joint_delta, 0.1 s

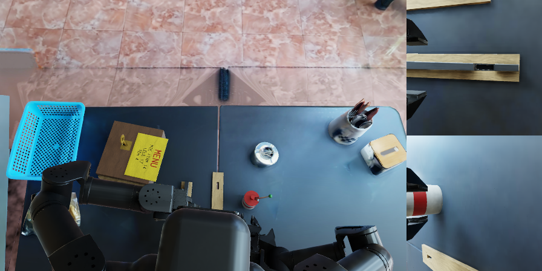R joints -38 -52 122 -125 114 32 81, 239 -158 60, 71 -3 -71, 7 100 3, 29. L joints -60 44 -109 -126 -45 3 -75, 246 86 73, 6 0 -100, 0 100 0, 59. Camera 40 -1 1257, 40 2 -92, 8 -100 1

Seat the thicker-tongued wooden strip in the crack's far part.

R509516492516491507512501 L501500501499499502501501
